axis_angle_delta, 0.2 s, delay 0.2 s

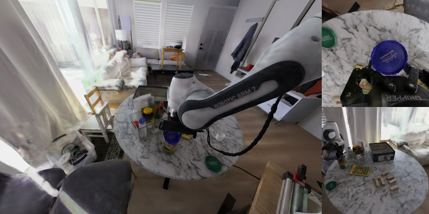R 579 160 113, 0 -1 -100, 74 67 0, 85. Camera 351 457 577, 60 -53 -60, -63 -78 6

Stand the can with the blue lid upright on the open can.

position: 0.1 0.2 0.2; rotation: 0.06 1.00 -0.07 0.4; gripper: 4.5
